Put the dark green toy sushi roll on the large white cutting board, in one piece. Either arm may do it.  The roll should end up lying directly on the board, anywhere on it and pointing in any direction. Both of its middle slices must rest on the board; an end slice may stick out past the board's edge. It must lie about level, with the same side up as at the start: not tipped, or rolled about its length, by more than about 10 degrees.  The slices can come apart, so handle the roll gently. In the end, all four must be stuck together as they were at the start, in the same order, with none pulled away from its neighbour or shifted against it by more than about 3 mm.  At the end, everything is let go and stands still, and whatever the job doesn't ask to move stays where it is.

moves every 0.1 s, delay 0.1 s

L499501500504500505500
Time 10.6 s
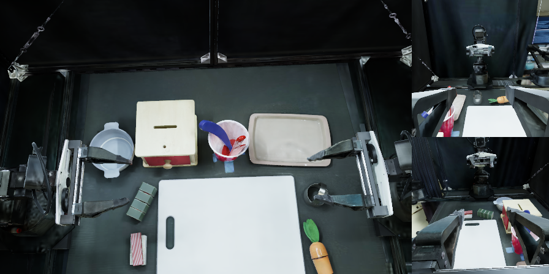C570 R544650285400500495495504600063 L464651283600497502498500600063

L499502500507500510500
L498501501513501518500
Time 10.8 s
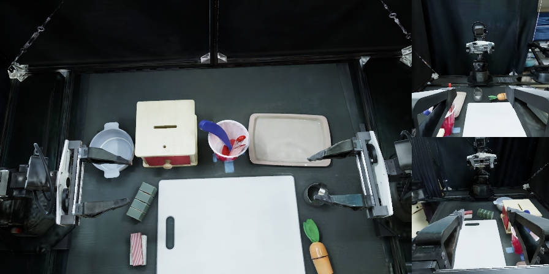C570 R544650285400500495495504600063 L464653283600504502498497600063

L497500501518502523500
L495502501522505528500
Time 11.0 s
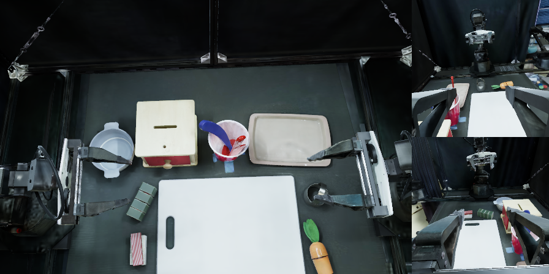C570 R544650285400500495495504600063 L463654283599514503499490599063

L495503501524508531500
L495507501523511533500
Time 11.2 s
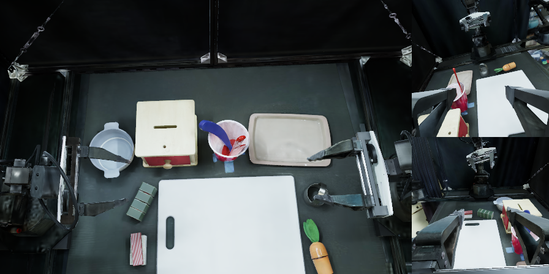C570 R544650285400500495495504600063 L462656284595532503505475597063

L495509501522512533500
L495512501521515532500
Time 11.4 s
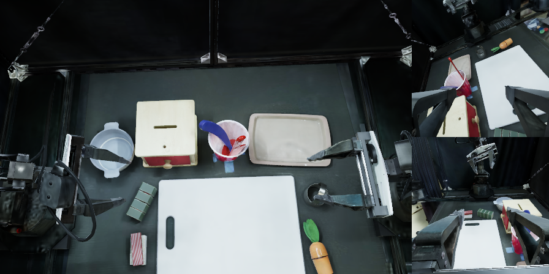C570 R544650285400500495495504600063 L461658284586551503519464591063

L496513501521518531500
L496516500519521530500
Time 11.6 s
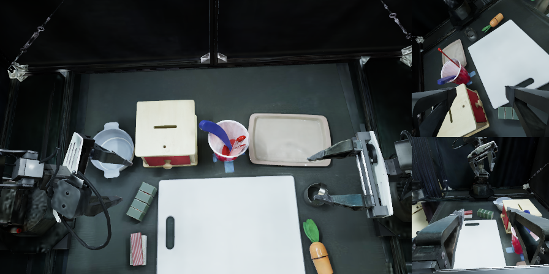C570 R544650285400500495495504600063 L460662285573568503536457583063

L496517500518523529500
L496520500516525527500
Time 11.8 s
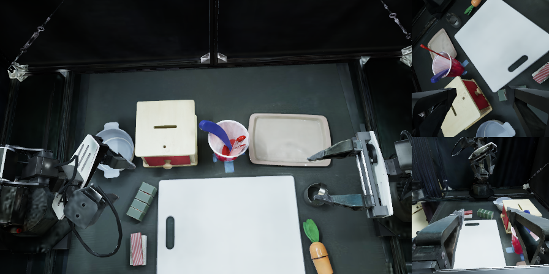C570 R544650285400500495495504600063 L458666285559581503555457572063

L496522500514527526500
L497525500511529524500
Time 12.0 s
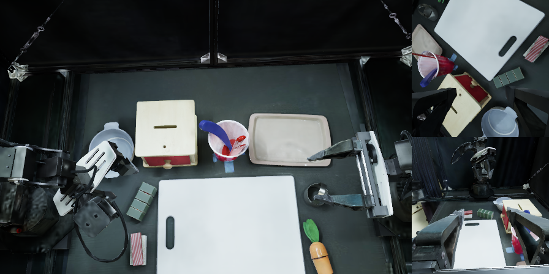C570 R544650285400500495495504600063 L457670285544590503573462557063

L497528500509530522500
L498531500507531519500
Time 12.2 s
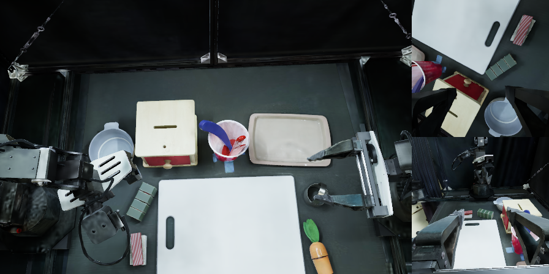C570 R544650285400500495495504600063 L456676285529596503588472538063

L498534501505531517500
L498538502503532515500
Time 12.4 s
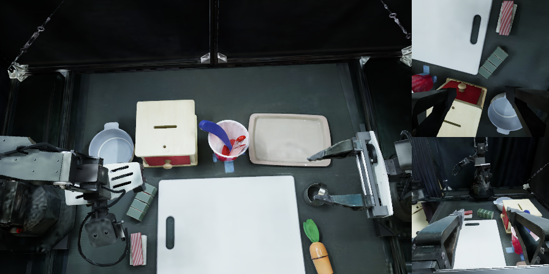C570 R544650285400500495495504600063 L456682285517598503597483518063

L497543502501532513500
L497544501500529510500
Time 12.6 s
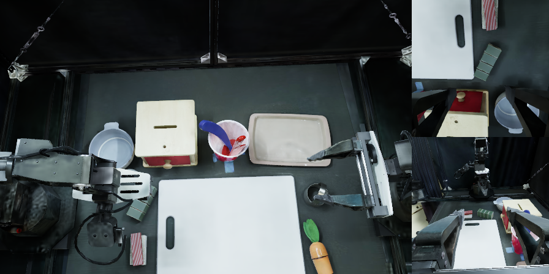C570 R544650285400500495495504600063 L455689286508600502600492496063

L497542501499526507500
L498533501499520504500
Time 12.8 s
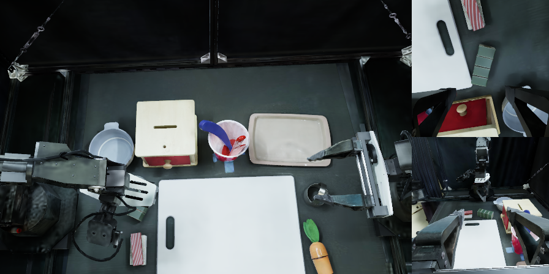C570 R544650285400500495495504600063 L455697286502600501597499477063

L498526501499515502500
L499514501499508500500
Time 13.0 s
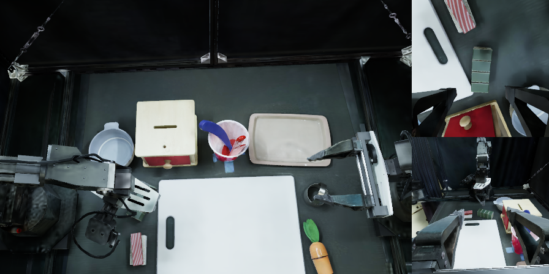C570 R544650285400500495495504600063 L455703286499600501593501464063

L499505501
hold
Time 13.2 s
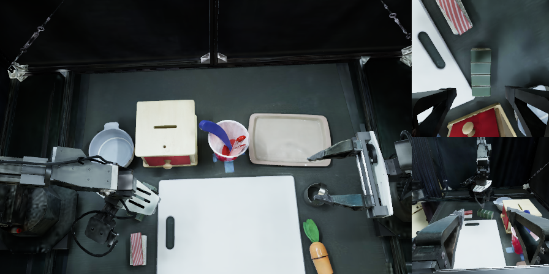C570 R544650285400500495495504600063 L455706286499600501592501460063

L498499501
hold
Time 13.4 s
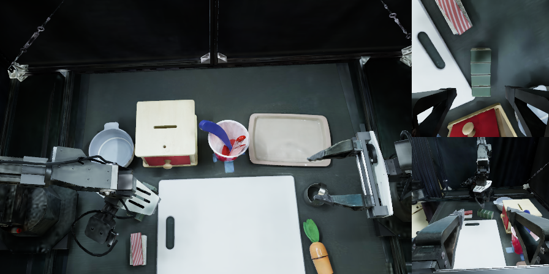C570 R544650285400500495495504600063 L455706286499600501591501460063

hold
hold
L500498500
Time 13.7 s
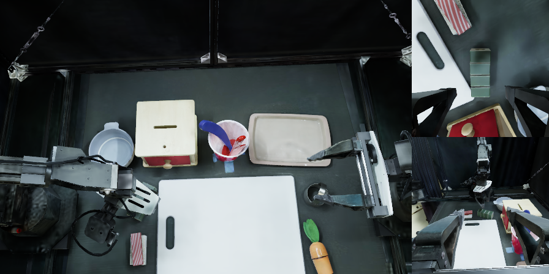C570 R544650285400500495495504600063 L455706286499600500592501460063

hold
hold
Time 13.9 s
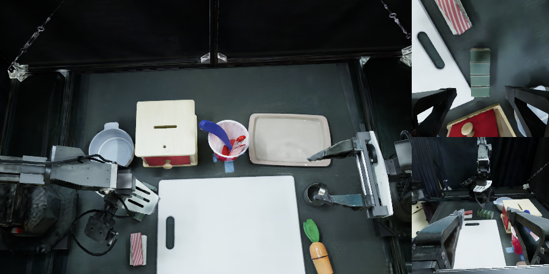C570 R544650285400500495495504600063 L455706286499600500592501460063

hold
L500509499
L501520499
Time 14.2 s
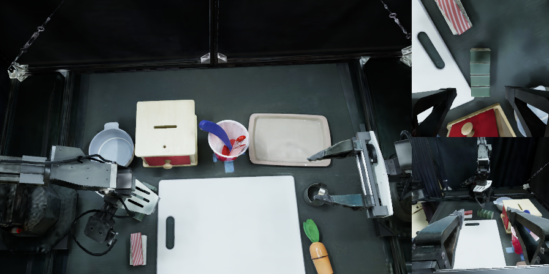C570 R544650285400500495495504600063 L455706286499600500592501460063

L501528499
L501528499
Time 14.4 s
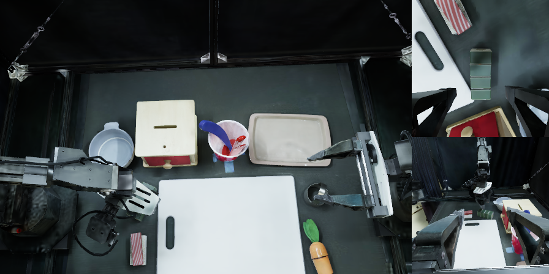C570 R544650285400500495495504600063 L455710286500600500592500460063

L501524499
L500521499
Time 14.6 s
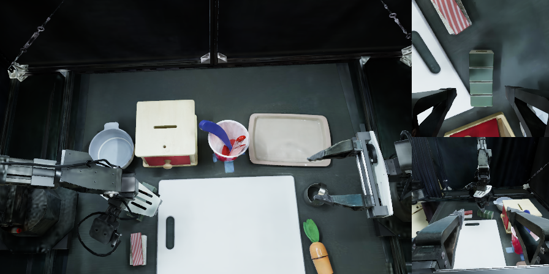C570 R544650285400500495495504600063 L455715286500600500592500460063

L499517499
L499514499
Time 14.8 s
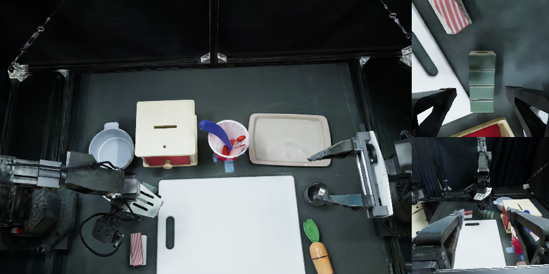C570 R544650285400500495495504600063 L455717286500600500592500460063

L499513499
L500511499
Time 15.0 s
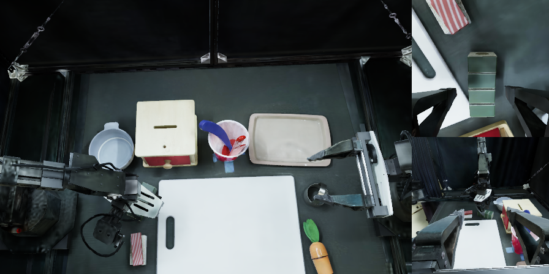C570 R544650285400500495495504600063 L455720286500600500592500460063

L499510499
L499510499
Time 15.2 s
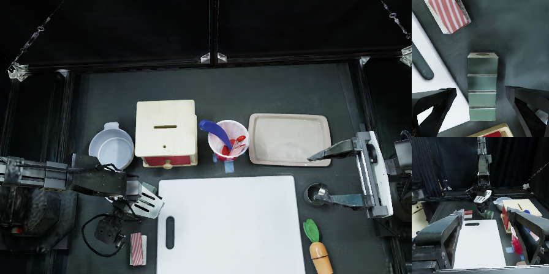C570 R544650285400500495495504600063 L455721286500600500592500460063

L499510500
L499507499500500501460
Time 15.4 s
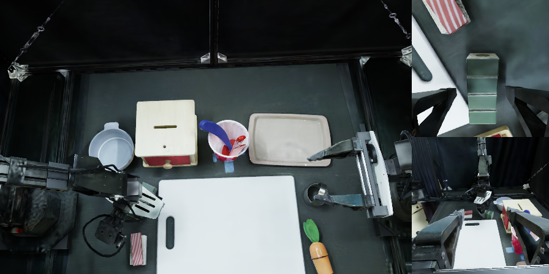C570 R544650285400500495495504600063 L455723286500600500592500460063

L499504499500500501460
L499502499500500501460
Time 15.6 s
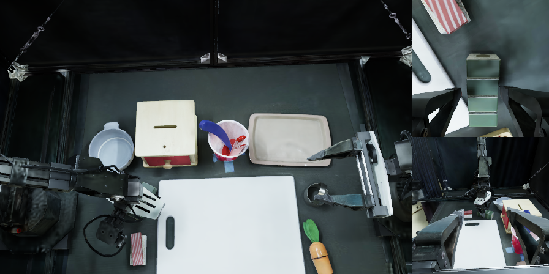C570 R544651285400500495495504600063 L455723286500600500592500460043

L499502499500500501465
L499502499500500501465
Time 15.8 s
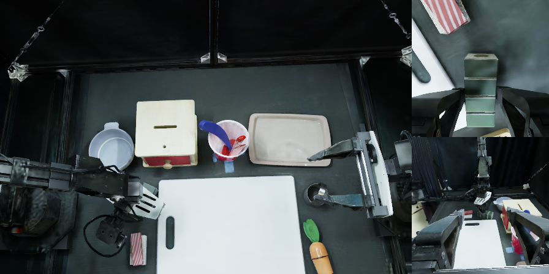C570 R544651285400500495495504600063 L455723286500600500592500460036

L499502499500500501465
L499502500
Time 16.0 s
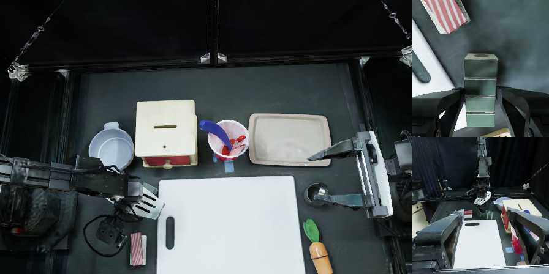C570 R544651285400500495495504600063 L455723286500600500592500460036

L499502499
L499502499
L500502500
L499502499
L499502499
L499502500
L500502500
L499502499
L499502499
L499502500
L499502499
L499502499
L499502499
L499502499
L500502500
L499502500
hold
L505492499500500498490
L511483500500500496490
L514470500500500495490
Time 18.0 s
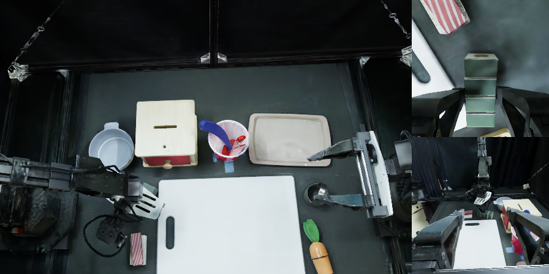C570 R544651285400500495495504600063 L455723286500600500592500460036

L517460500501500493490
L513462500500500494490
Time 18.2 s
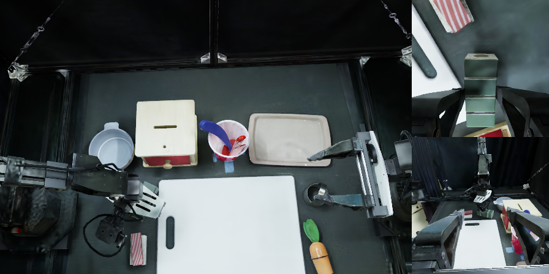C570 R544651285400500495495504600063 L457717286502600500592498460036

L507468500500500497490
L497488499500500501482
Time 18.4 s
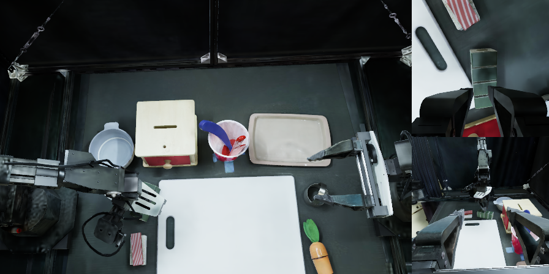C570 R544651285400500495495504600063 L458713286504600500592497460009

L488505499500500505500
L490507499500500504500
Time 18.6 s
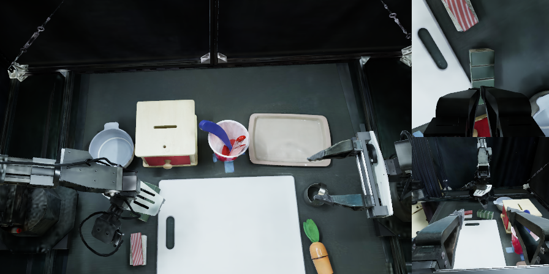C570 R544651285400500495495504600063 L457711286502600500592498460000

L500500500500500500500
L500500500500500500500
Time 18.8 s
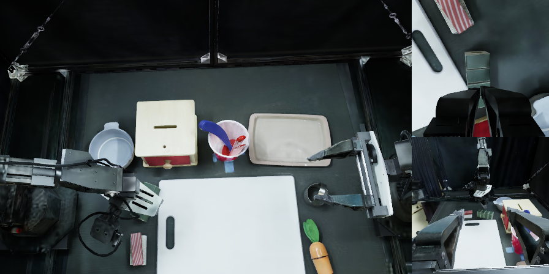C570 R544651285400500495495504600063 L456712286500600500592500460000

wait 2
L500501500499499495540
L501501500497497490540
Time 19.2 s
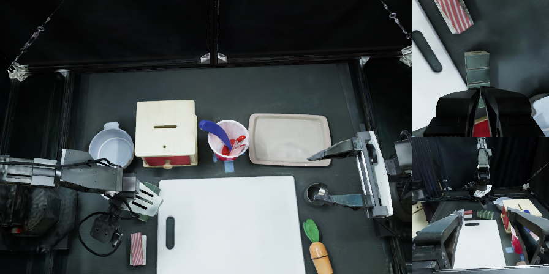C570 R544651285400500495495504600063 L455713286500600500592500461005

L501501500496496486539
L501500501496496485520
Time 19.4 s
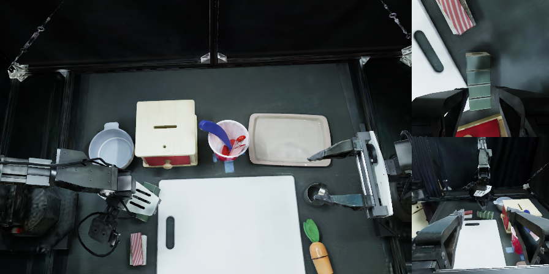C570 R544651285400500495495504600063 L455713286506600498592493462037

L501500501497497490520
L501499500499499495514
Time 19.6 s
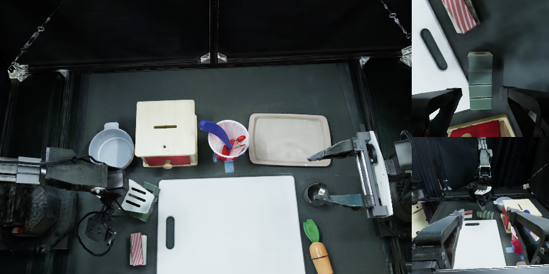C570 R544651285400500495495504600063 L455713286515599496592485464052

L501499500500500498508
hold
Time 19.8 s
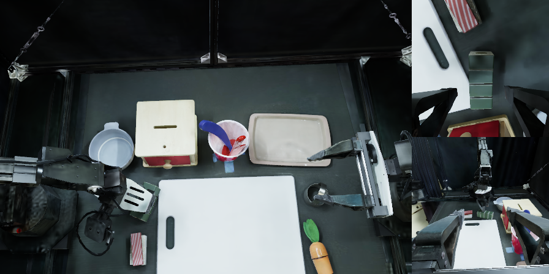C570 R544651285400500495495504600063 L456714286517598495592483465062

hold
hold
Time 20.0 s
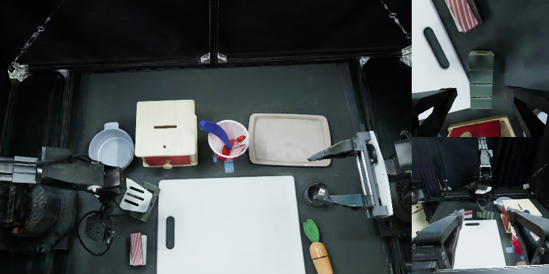C570 R544651285400500495495504600063 L456713286517598495592482465062

L502507499
L503514499
L502516499
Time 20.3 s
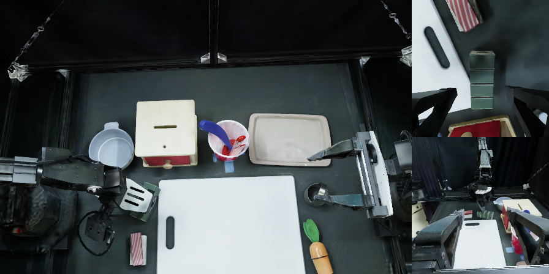C570 R544651285400500495495504600063 L456714286518598495592482465062

L502514499
L501512498
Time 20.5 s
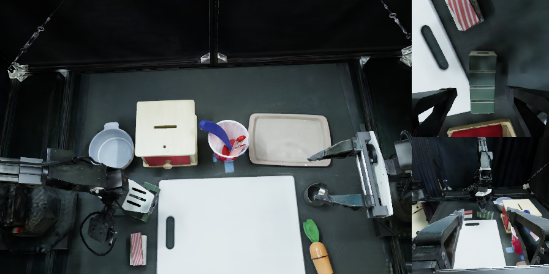C570 R544651285400500495495504600063 L457717286518598495592481465062

L501512498
L500511498
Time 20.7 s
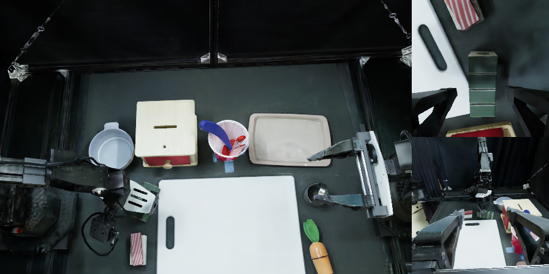C570 R544651285400500495495504600063 L457719286518598495592481465062

L500509498
L500508498
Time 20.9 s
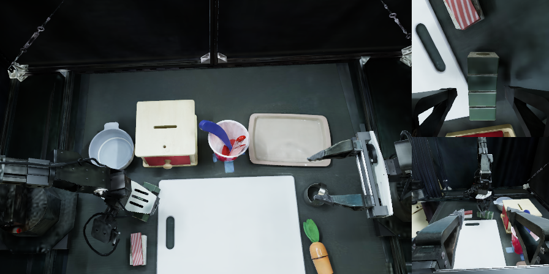C570 R544651285400500495495504600063 L457720286518598495592481466062

L500509498
L500508498
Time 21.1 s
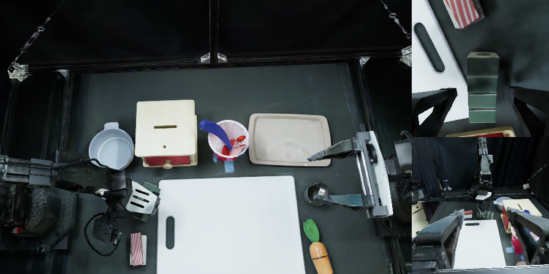C570 R544651285400500495495504600063 L458721286518598495592481466062

L499505498
L499503498
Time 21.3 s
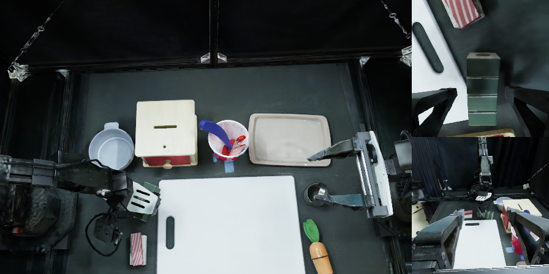C570 R544651285400500495495504600063 L458722286518598495592481466062

L499502498
L498502498
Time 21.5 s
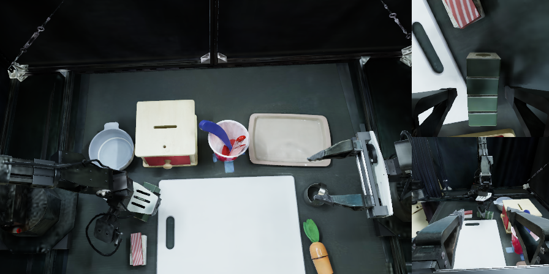C570 R544651285400500495495504600063 L458723286518598495592481466062

L498502498
L498502498
L499502498
L499502498
L499501498
L499501498
L499501498
L499501498
L499501498
L499502498
L499501499
hold
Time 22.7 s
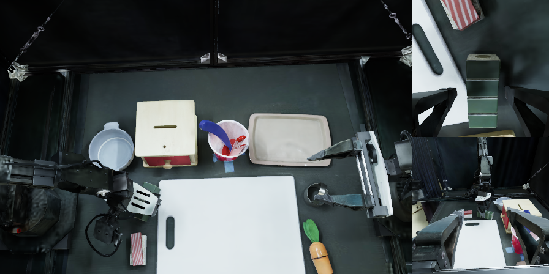C570 R544651285400500495495504600063 L458723286518598495592481465062

hold
L499501500500500500460
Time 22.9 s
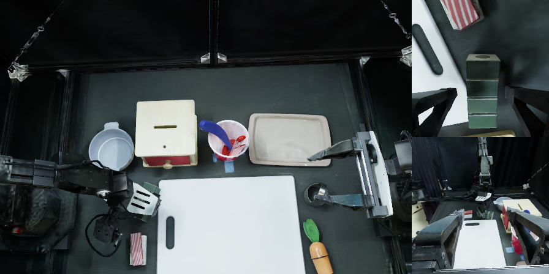C570 R544651285400500495495504600063 L458723286518598495592481465062

L499501500500500500460
L500501500500500500460
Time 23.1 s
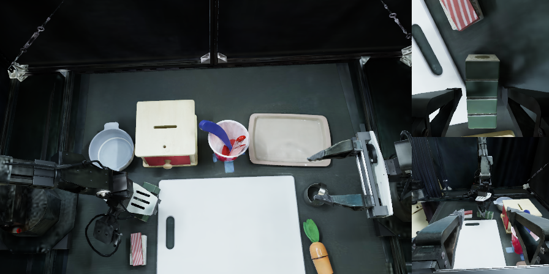C570 R544651285400500495495504600063 L457723286518598495592482465043

L500500500500500500465
L500500500500500500465
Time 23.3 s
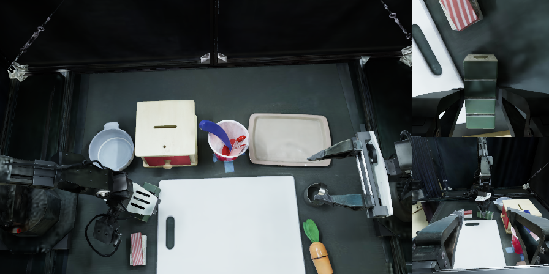C570 R544651285400500495495504600063 L457723286518598495592482465036

L500500500500500500465
hold
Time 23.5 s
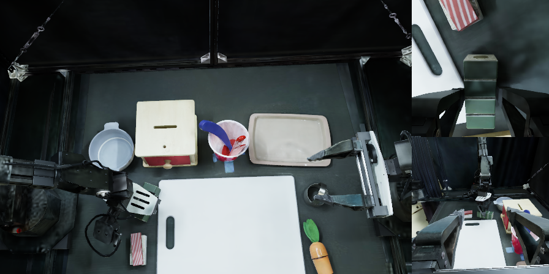C570 R544651285400500495495504600063 L457723286518598495592482465036

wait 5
L506491500
L512481500501500498490
L515468501502500500490
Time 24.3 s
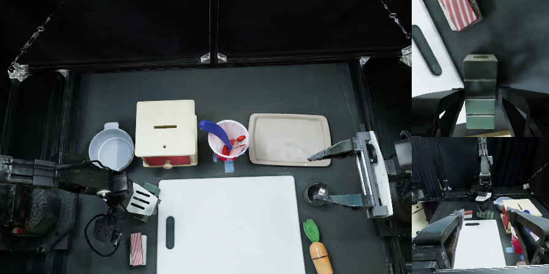C570 R544651285400500495495504600063 L457722286517598495592483465036

L516461501503499504490
L510465501504500508490
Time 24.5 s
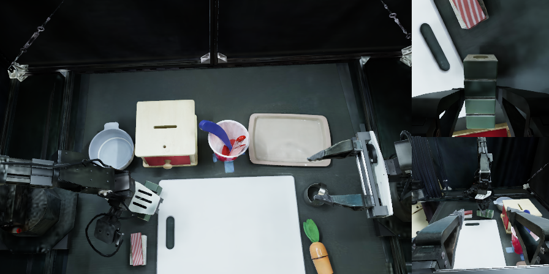C570 R544651285400500495495504600063 L459717286515599496592484465036

L506471501504500510490
L496489500503500510490
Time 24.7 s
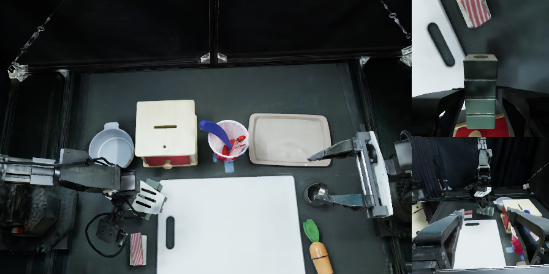C570 R544651285400500495495504600063 L460712286509600498593491465036

L487507500501499510490
L491508501500500505490
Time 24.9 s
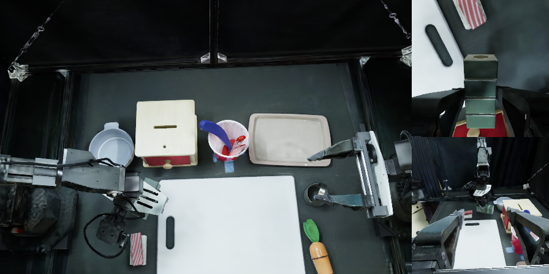C570 R544651285400500495495504600063 L459711286502600500594498465036

L496504501
hold
